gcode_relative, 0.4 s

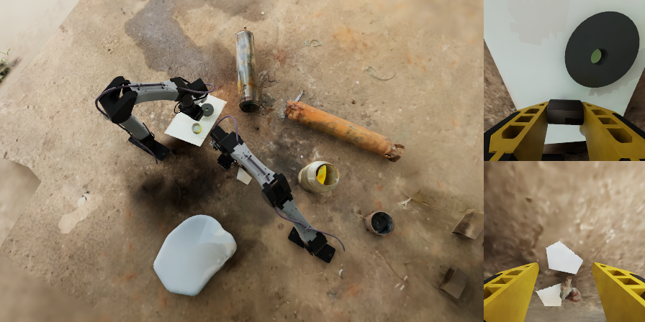R 146 59 20, 0 2 -100, 99 -15 0, 73. L 234 330 29, 2 -1 -100, -1 -100 1, 40. Camera -76 -133 1139, 20 13 -97, 52 -86 0

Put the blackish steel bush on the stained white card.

T1 G91 G1 X0.4 Y0.5 Z-0.7 A-0.1 B0.1 C0.0 S72.8
T2 G91 G1 X0.3 Y0.3 Z-0.6 A-0.4 B0.0 C0.0 S0.0
